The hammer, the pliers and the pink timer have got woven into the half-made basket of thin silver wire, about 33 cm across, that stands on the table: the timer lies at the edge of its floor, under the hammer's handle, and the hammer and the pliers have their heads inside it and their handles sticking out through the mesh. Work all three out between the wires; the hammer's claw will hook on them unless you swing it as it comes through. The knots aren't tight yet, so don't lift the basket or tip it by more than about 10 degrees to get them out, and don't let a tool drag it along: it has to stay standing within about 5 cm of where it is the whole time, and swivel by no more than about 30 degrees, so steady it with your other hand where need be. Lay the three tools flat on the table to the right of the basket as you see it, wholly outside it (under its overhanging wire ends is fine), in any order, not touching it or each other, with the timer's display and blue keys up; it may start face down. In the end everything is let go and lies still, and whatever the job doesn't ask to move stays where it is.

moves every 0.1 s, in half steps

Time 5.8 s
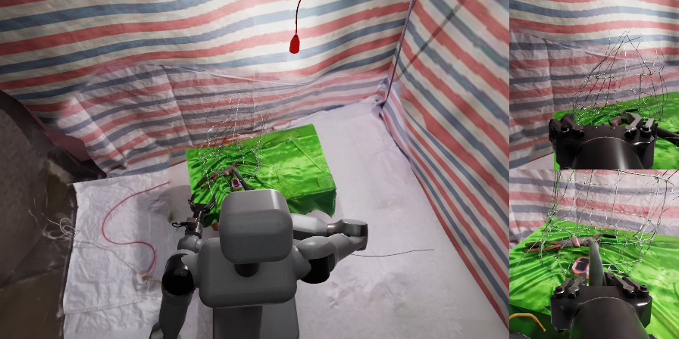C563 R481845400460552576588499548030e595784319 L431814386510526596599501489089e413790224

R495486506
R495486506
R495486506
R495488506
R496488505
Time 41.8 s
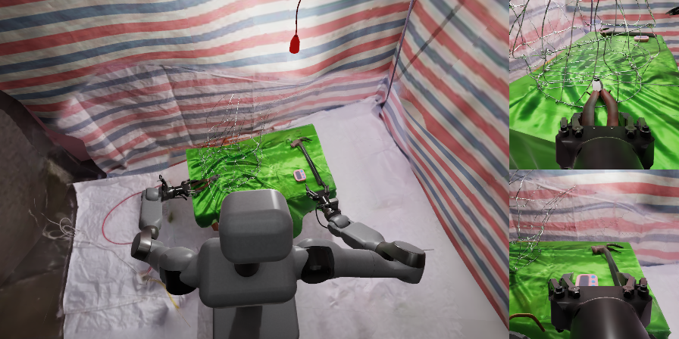C563 R568838408473536589596501528077e623749285 L417868419577548542548501412062e383790308

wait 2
L497494500
L496488498
L491484491
L487480489
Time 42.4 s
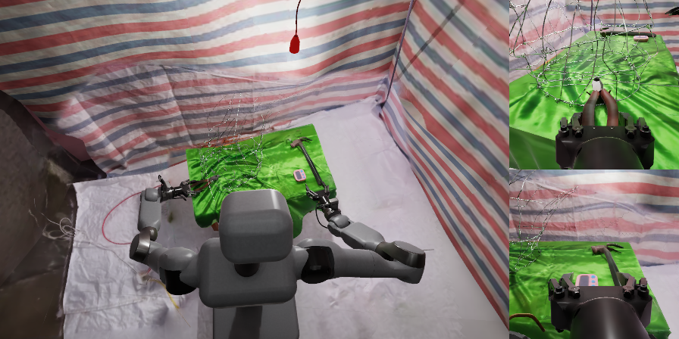C563 R568838408473536589596501528077e623749285 L415867417577548542548500412062e382790307

L492484496
L500488503
L504490505
L502490503
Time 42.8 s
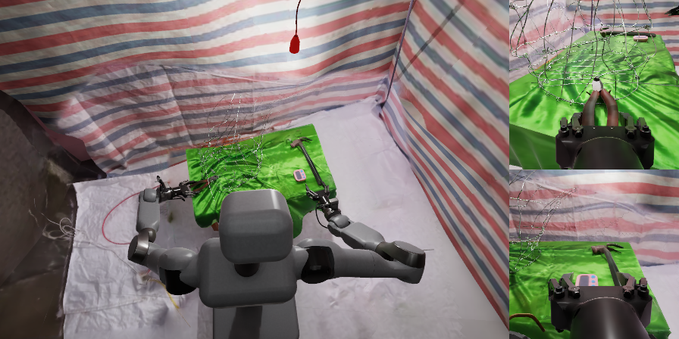C563 R568838408473536589596501528077e623749285 L415866417577548542548500412062e381790305

L502490503
L501494502
L501494502
L500494503
L500494503
L500494503
L500494503
L498494504
L498494504
L498496501
L498496501
L498496501
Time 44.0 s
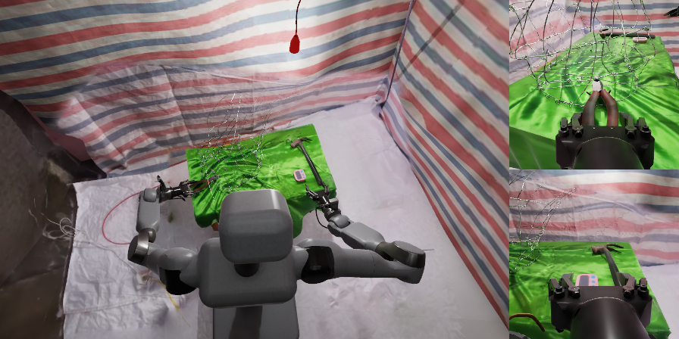C563 R568838408473536589596501528077e623749285 L415866417577548542548500412062e381790305

L500496503
L500496503
hold
hold
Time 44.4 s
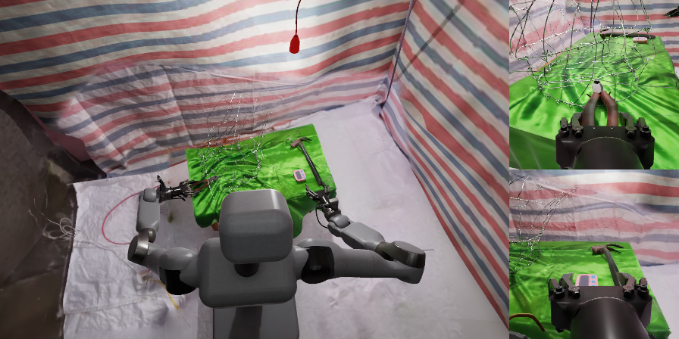C563 R568838408473536589596501528077e623749285 L415865417577548542548500412062e381790305

hold
L494486495498498507490
L487472489492498513490
L484464482491500519490
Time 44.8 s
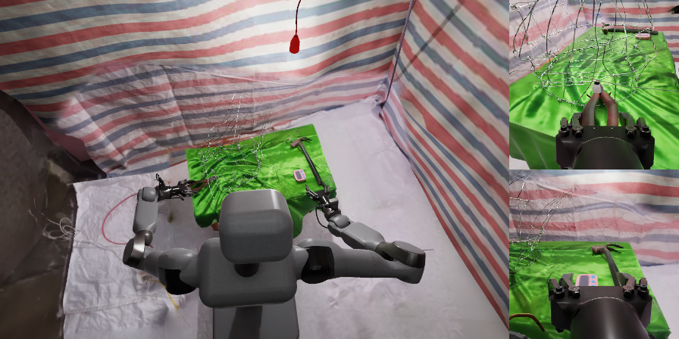C563 R568838408473536589596501528077e623749285 L413862415573554542550500413062e377787301

L489464481491500521490
L490468480489498523490
L493470480489498523490
L492478479488500521460
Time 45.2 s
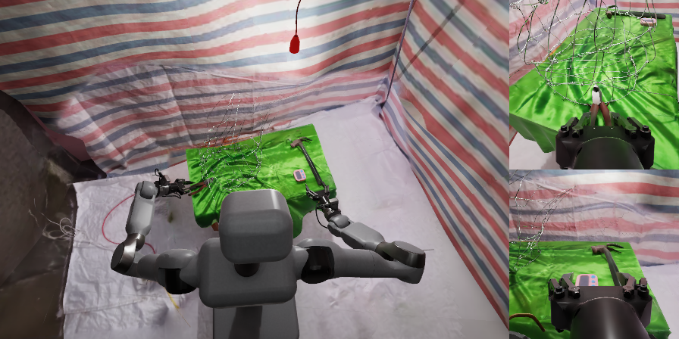C563 R568838408473536589596501528077e623749285 L409855412562568539552500415027e370782295

L492482479488500521468
L500500500500500500480
L500500500500500500493
L489514488492496506500
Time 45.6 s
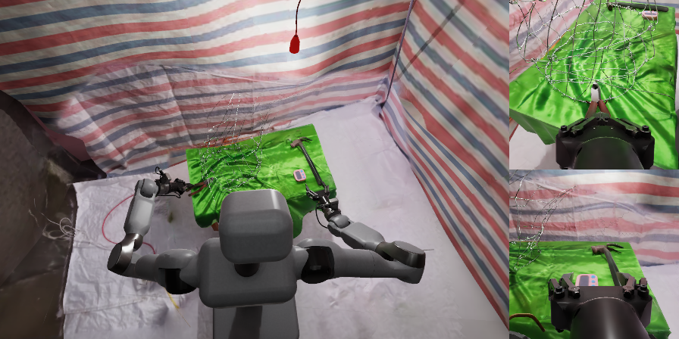C563 R568838408473536589596501528077e623749285 L408853411559572537553500415000e368780294

L496500495
L499506496
L499508496
L499508496
L509518506500500500514
L521526515500498500514
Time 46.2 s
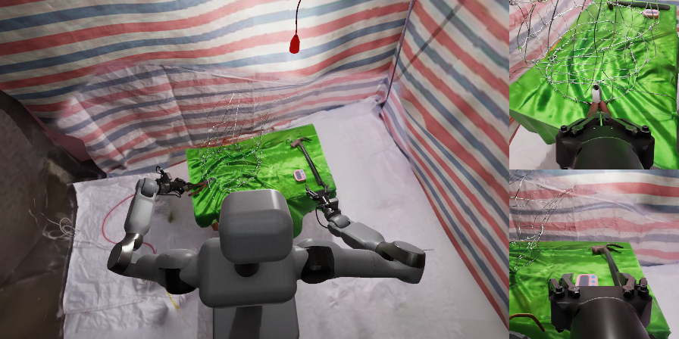C563 R568838408473536589596501528077e623749285 L410854413558572537553501416006e369780295

L530530520499498498526
L528528522499498498518
L518522514500498500511
L514518509500498500511
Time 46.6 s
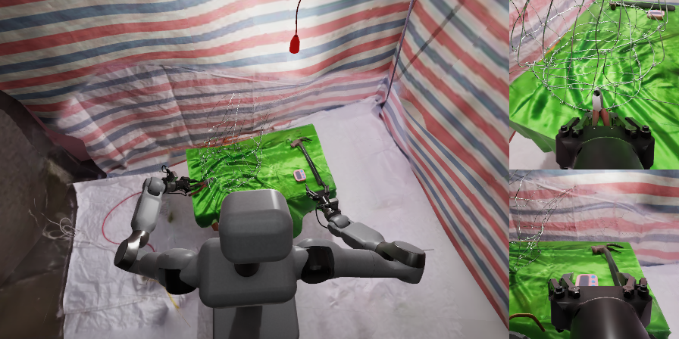C563 R568838408473536589596501528077e623749285 L415858417558572539555501416029e372784298

L511518509500498500509
L514520509499498498506
L510518507
L506514505
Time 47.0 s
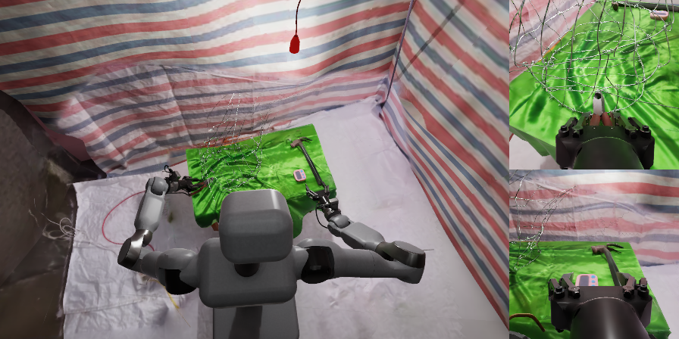C563 R568838408473536589596501528077e623749285 L417860419558571539556500417035e375785300

L506512505
L508512507
L509514506
L505512504
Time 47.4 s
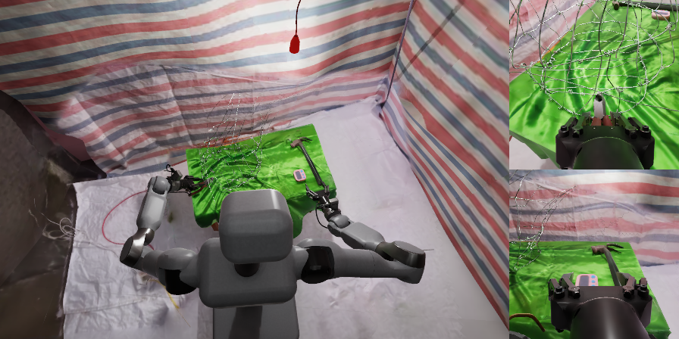C563 R568838408473536589596501528077e623749285 L419862420558571539556500417035e376786302

L503510500
L499506498
L499506498
L499506498
L499506498
L499506496
L499508496
L500506497
L499506498
L499504498
L499504498
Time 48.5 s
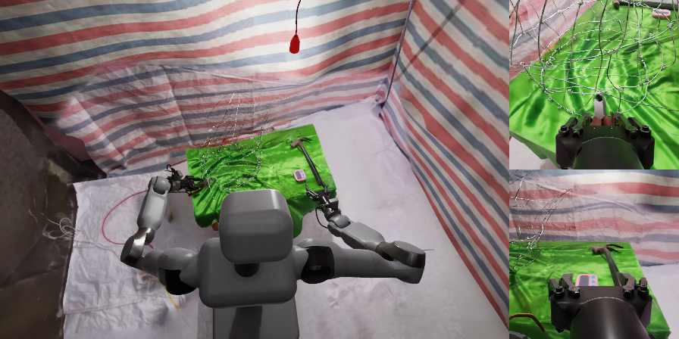C563 R568838408473536589596501528077e623749285 L419862421558571539556500417035e376786302

hold
L500504497
L500504497
hold
hold
L499504498
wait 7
L508508504
L514514509
L513512508
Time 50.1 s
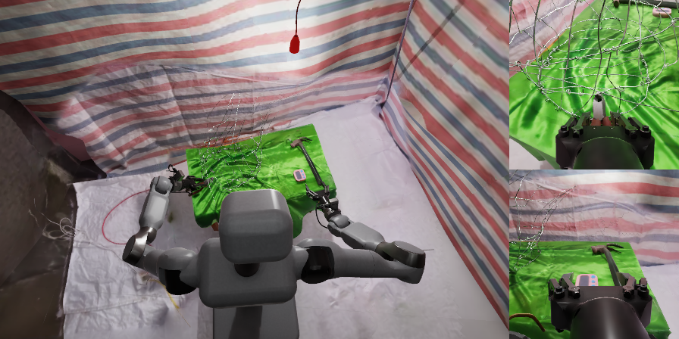C563 R568838408473536589596501528077e623749285 L421864421558571539555500417035e378787303

L509510509
L506510508
L510510507
L508510507
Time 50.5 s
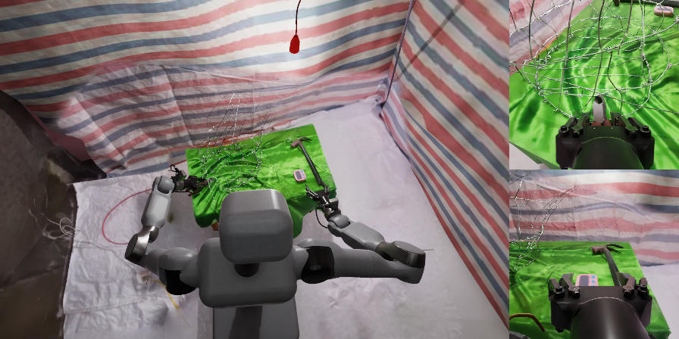C563 R568838408473536589596501528077e623749285 L423866423558571539555500417035e379788305

L508508507
L508508507
L505506506
L502504503500498500465
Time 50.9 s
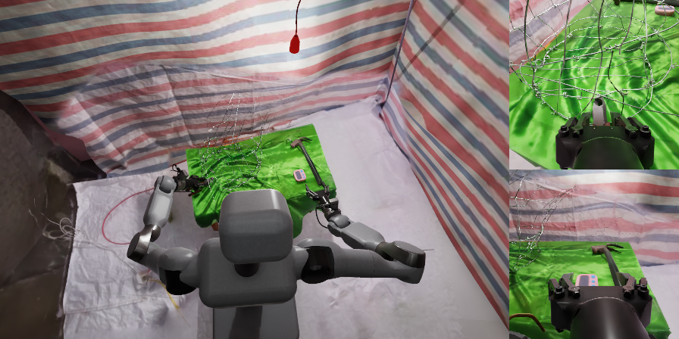C563 R568838408473536589596501528077e623749285 L424868424558571539555500417033e381789306

L498502501500498500465
L497500500500500500471
L499500498500500500471
L499500498500500500471
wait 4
L499500498500498500514
L500500500500498500505
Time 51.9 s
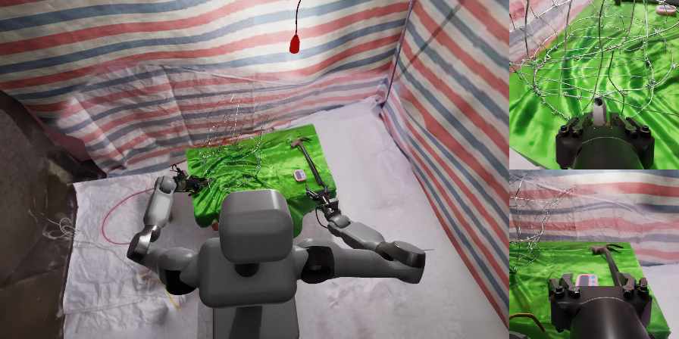C563 R568838408473536589596501528077e623749285 L424868424558571539556500417033e381789306

hold
hold
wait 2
L504500505500500503500
L510500507498500504500
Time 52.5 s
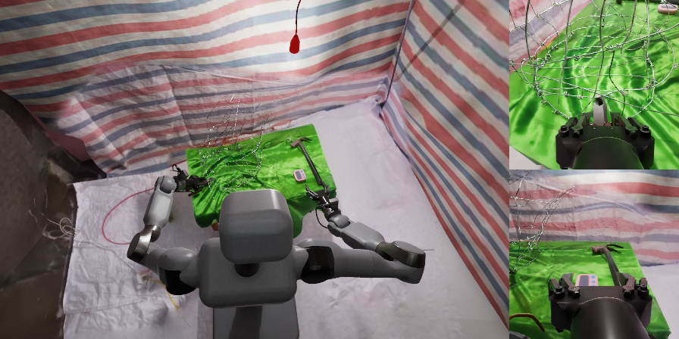C563 R568838408473536589596501528077e623749285 L424868424557572539557500418035e381789306

L512500506
L510500503498502501466
L503500500498502501466
L502500499500500500472
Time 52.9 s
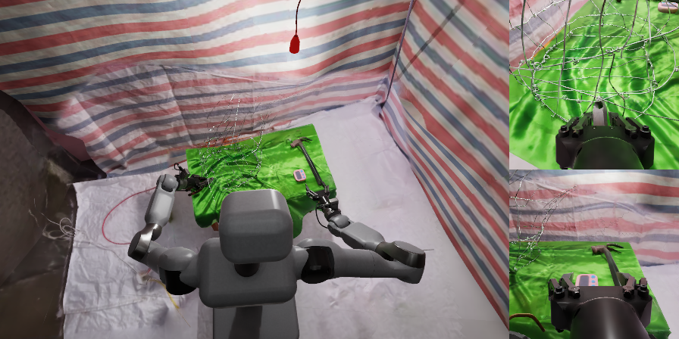C563 R568838408473536589596501528077e623749285 L426868425556573538556500417029e381789307

L502500499500500500472
L502500499500500500472
L501498502
L501498502
L502500499
hold
L498492494
L495486486
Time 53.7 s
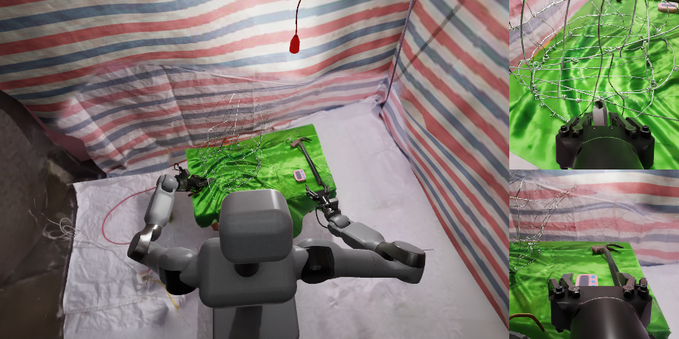C563 R568838408473536589596501528077e623749285 L425868424556574538556500417029e381789306

L490480483500496500490
L491476484
L484480482502494499490
L473488480502490499490
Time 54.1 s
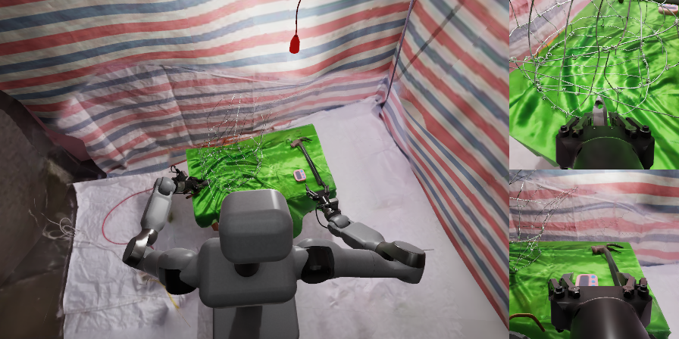C563 R568838408473536589596501528077e623749285 L422865420554574540560500420029e377788300

L466496473502486499490
L467496472502486499490
L481496481502492499490
L487498485502494499490
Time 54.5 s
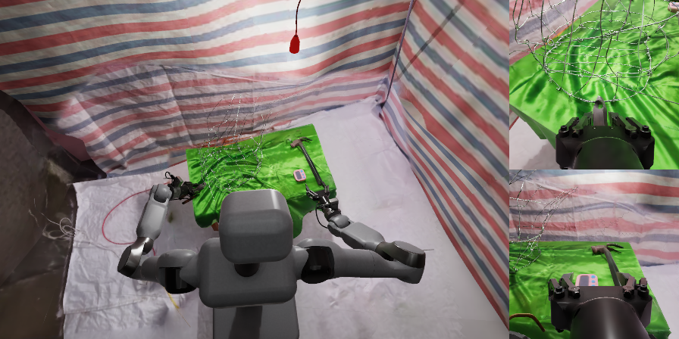C563 R568838408473536589596501528077e623749285 L416866414551573545566500425029e375788292

L489498485502492499490
L485500483500490500490
L493496490502494499490
L498496494503496500490
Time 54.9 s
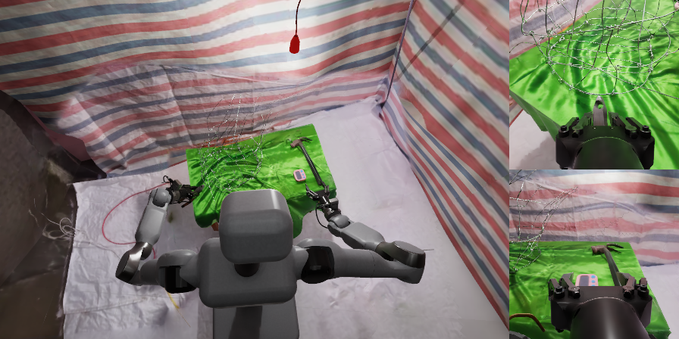C563 R568838408473536589596501528077e623749285 L413867411548574548571500429029e374788287

L500498493503494500490
L502500489502494499490
L499502488500494500490
L499500491500494500490
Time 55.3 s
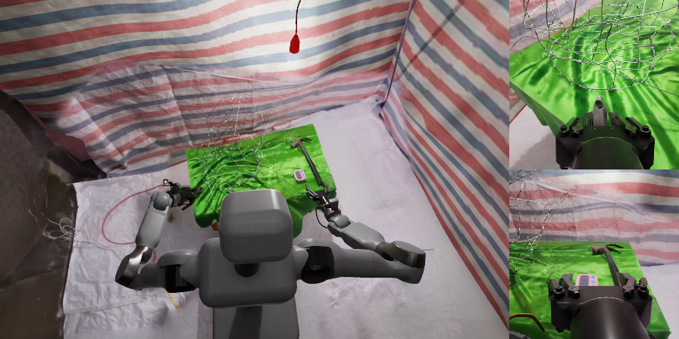C563 R568838408473536589596501528077e623749285 L413868409545574550574500433029e374788283

L502496496
L503494500
L501494502
L501494504
L501494504
L501494504
L501494504
L501494504
L501494504
L500496503
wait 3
L519494479502498499490
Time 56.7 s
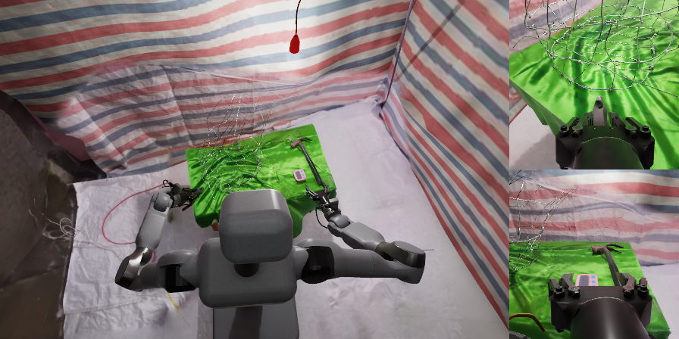C563 R568838408473536589596501528077e623749285 L413867408545573551575501434029e374789281

L539492455
L537498459
L540496466500498497490
L548494467503494498490
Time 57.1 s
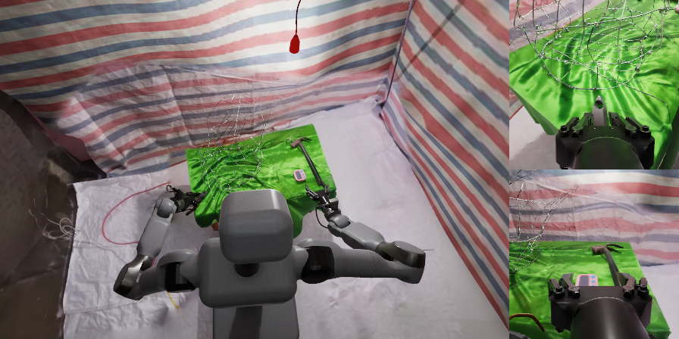C563 R568838408473536589596501528077e623749285 L420866401544573553576501435029e375789274

L565498457
L572498463500496497490
L572496473502494499490
L576496475503496498490e516510481
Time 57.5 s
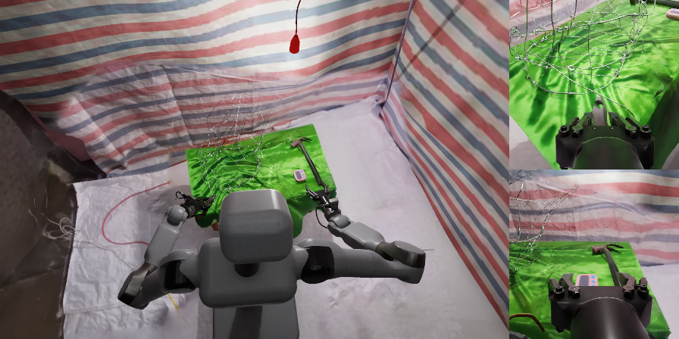C563 R568838408473536589596501528077e623749285 L433866395542571556579501439029e380792267

L575498480500496497490e515510489
L576502482499498498490
L579498487502498496490
L579500492502496499490
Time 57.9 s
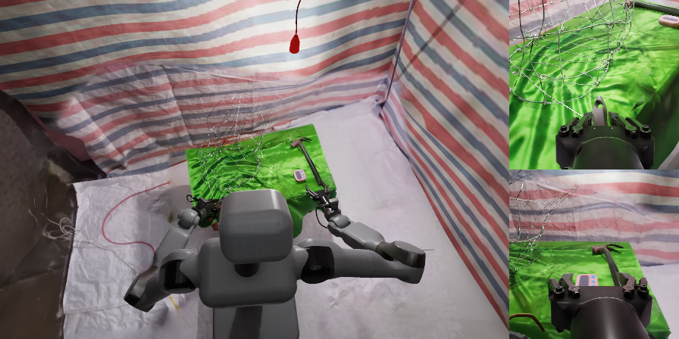C563 R568838408473536589596501528077e623749285 L447866392541571558581501441029e384796266

L579502497502496499490
L580496501e529522513
L576498506500498497490e526522523
L577498513502496499490
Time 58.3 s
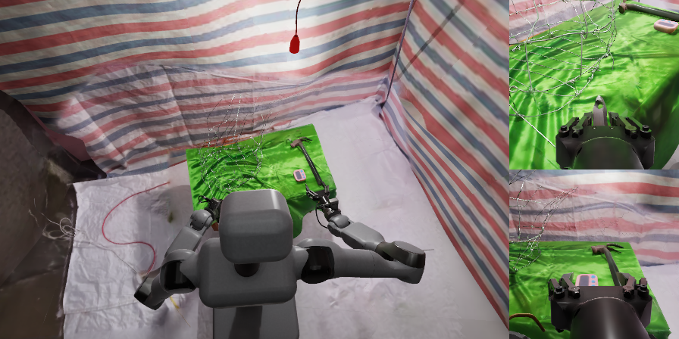C563 R568838408473536589596501528077e623749285 L461866394540570560583501444029e392801268

L580498511
L574500513499498498490
L570500521
L571500523502498499490e524514547
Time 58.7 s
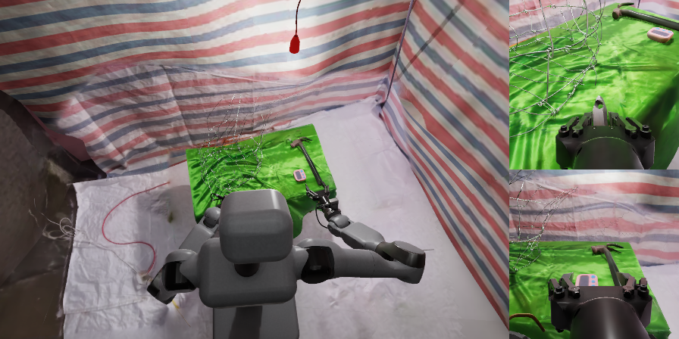C563 R568838408473536589596501528077e623749285 L475866397539569561584500446029e401806274

L571502523
L574502523500500500490
L569500524e519506563
L568502525501500502490
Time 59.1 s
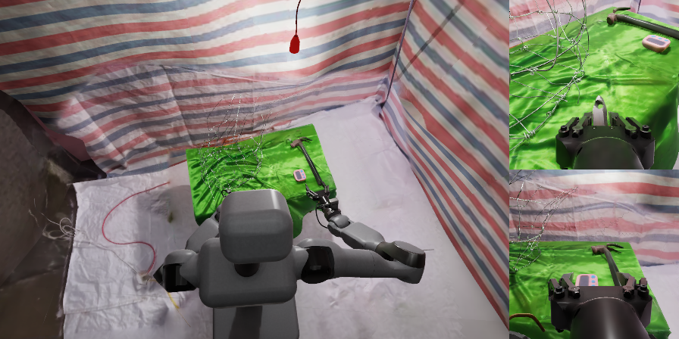C563 R568838408473536589596501528077e623749285 L488866403538569562585500447029e405808285

L572502527
L572502524
L566502529500500500490
L565504532
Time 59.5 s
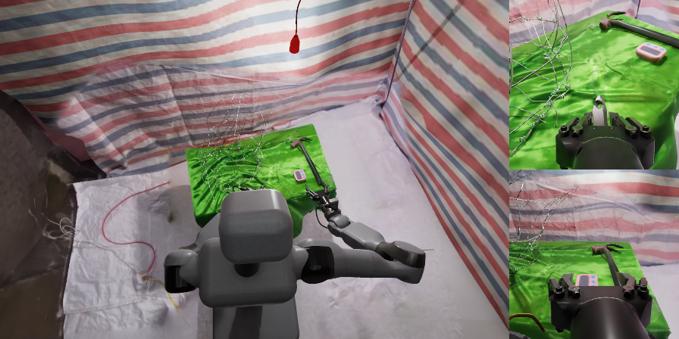C563 R568838408473536589596501528077e623749285 L502866409538569562585500448029e413810295

L567502531e535496559
L564502533e531490566
L561500540503500500490
L560500538
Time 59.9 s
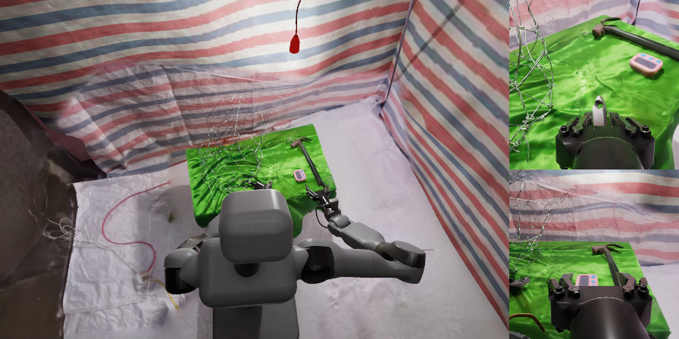C563 R568838408473536589596501528077e623749285 L514866416538568562586499449029e421808307

L558504539e539482563
L554504547e535474576
L549502551
L543502545
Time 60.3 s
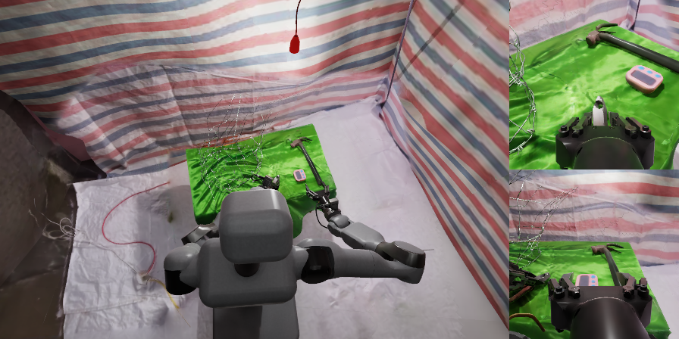C563 R568838408473536589596501528077e623749285 L525866425538568563586499449029e429805319

L535504539
L526504533e516470555
L520502525e502464560
L512500523502502506490
